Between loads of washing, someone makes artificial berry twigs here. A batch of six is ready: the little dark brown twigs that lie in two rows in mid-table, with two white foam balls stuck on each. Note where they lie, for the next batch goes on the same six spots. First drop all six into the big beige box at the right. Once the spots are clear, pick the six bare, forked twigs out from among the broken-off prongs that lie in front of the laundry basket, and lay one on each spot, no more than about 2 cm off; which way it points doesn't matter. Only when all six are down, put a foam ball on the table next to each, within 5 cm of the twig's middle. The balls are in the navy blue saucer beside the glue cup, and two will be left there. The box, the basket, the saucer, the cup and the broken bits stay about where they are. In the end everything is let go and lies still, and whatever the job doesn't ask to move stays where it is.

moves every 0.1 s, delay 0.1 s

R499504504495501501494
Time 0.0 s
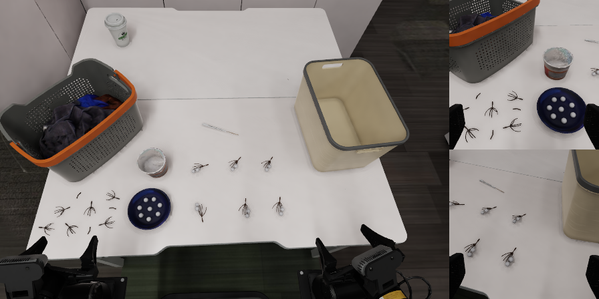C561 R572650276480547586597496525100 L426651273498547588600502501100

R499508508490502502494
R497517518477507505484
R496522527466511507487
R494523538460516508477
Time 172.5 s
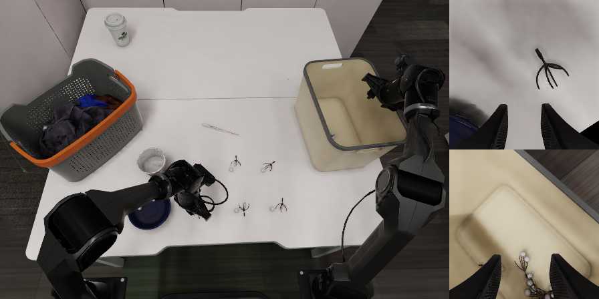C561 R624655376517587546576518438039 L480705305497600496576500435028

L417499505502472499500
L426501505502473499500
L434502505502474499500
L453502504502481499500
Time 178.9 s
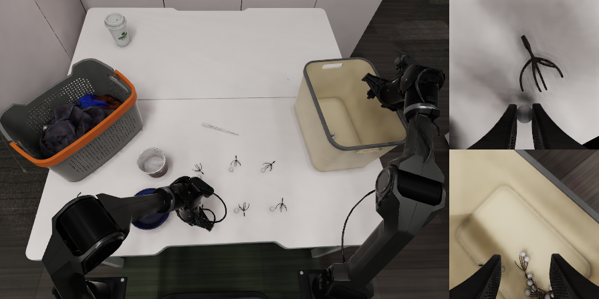C561 R624655376517587546576518438039 L485714299498600498580500440013

L500507498500500500516
L500506498500500500516
L499506498500500500509
L499505498
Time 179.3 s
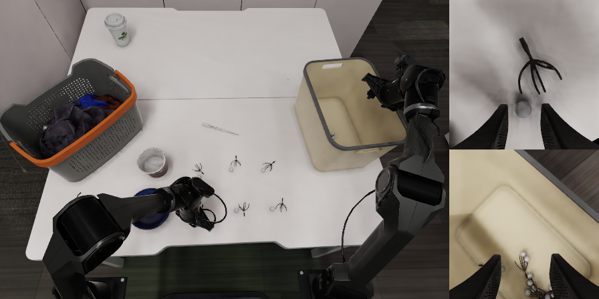C561 R624655376517587546576518438039 L485715299499600498580500440027

L499504499
L499502499
hold
hold
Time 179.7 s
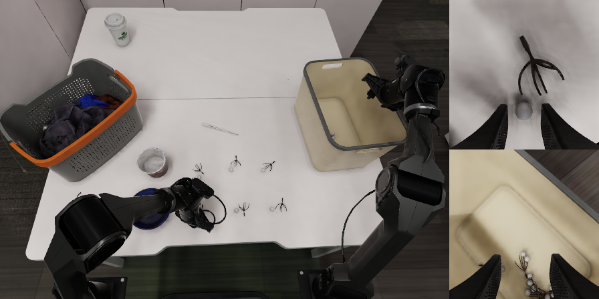C561 R624655376517587546576518438039 L484716298498600498580500440027

hold
hold
R496498493 L500491501
R493496486499499499500 L500482500
R483494467499496498510 L491468499500499500500
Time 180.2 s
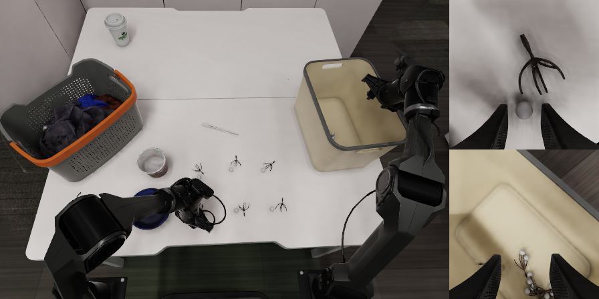C561 R624656374516588545576518438039 L484716298498600498580500440027

R475491451499494497510 L483456499501497499500
R467494438498490496511 L460455497501492498500
R464497433498488495507 L438461494501487499500
R463502430498486494508 L423469491502481499510
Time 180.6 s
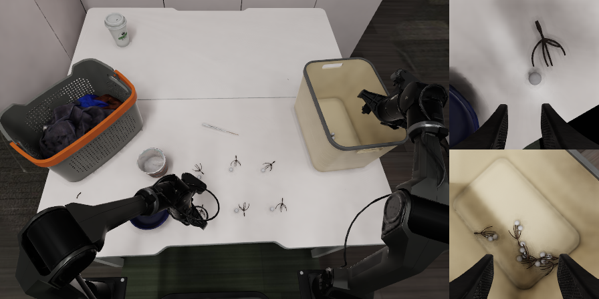C561 R615654357515589544581515443053 L478703298501600501583499445027

R463505430497485494505 L419473490502478499510
R463507431497485494500 L419476490503474499514
R464508431498485494500 L419478490504471499510
R469509439498486495500 L418479489504467499512
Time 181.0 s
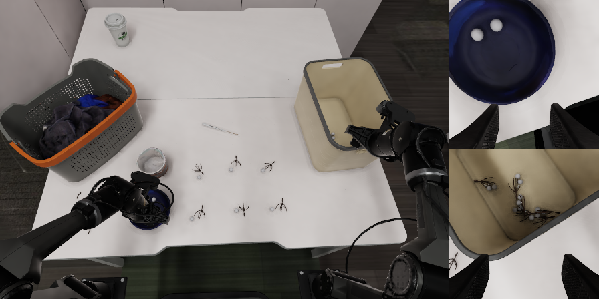C561 R602655332512589543589509456059 L452694295503600504596499471044

R474510447499488496500 L417480489504464500508
R482508463499492497500 L418480488503461501509
R487508473499495498500 L419481488502459501506
R493505485499497499500 L429482488502463501500
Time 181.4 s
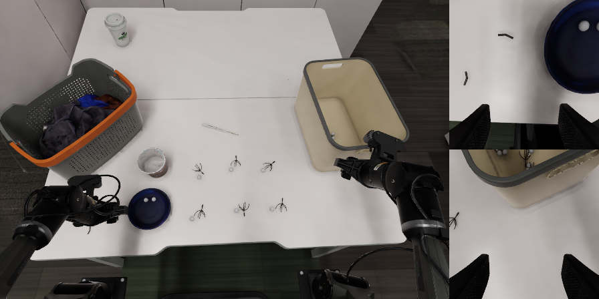C561 R594657316510589545594506467059 L424688293500599510599498515058

R498504492 L438482490502468501500
R500502496 L456484494501478501500
R500502497 L469487496501486501500
R501502498 L484492497500494501500
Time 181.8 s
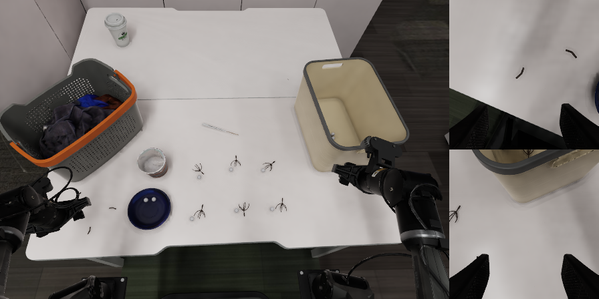C561 R592657314509589545595506468059 L405683290496599512587498549059

R501502498 L492496498
R501502498 L497498498
R500502498 L497498499
L498498499
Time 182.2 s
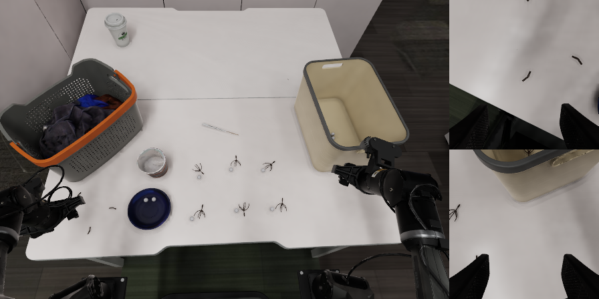C561 R592658313509589544595506469059 L403682290495599512585498552059

L498498498
L498498499
L498499499
hold
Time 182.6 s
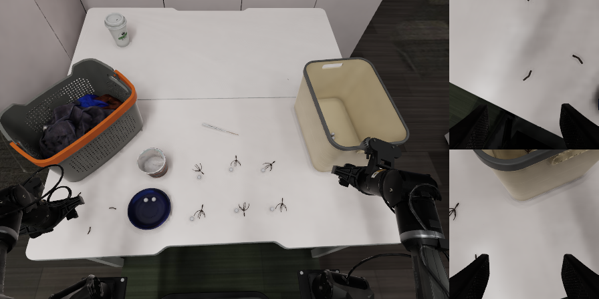C561 R592658313509589544595505469059 L403682290495599512585498552059

hold
hold
hold
hold
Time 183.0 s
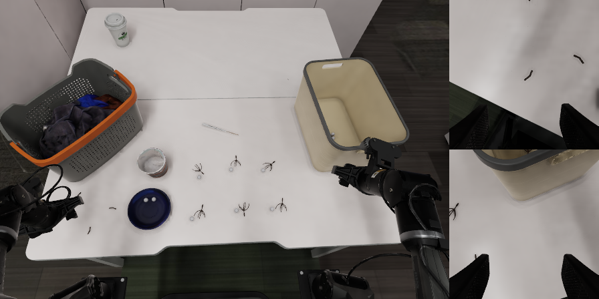C561 R592658313509589544595505469059 L403682290495599511585499552059

hold
hold
hold
hold
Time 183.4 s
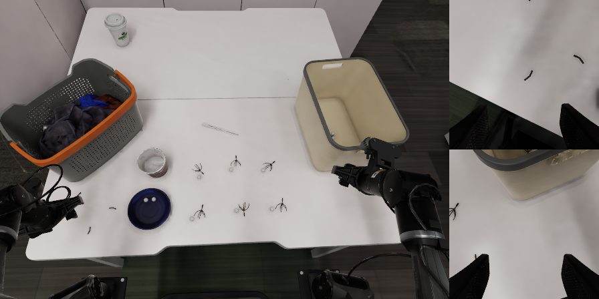C561 R592658313509589544595505469059 L403682290495599511585499552059

hold
hold
hold
hold
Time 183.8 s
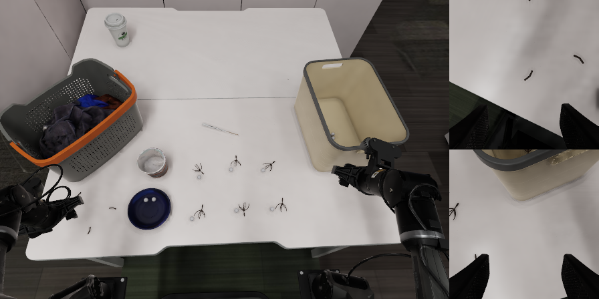C561 R592658313509589544595505469059 L403682290495599511585499552059

done
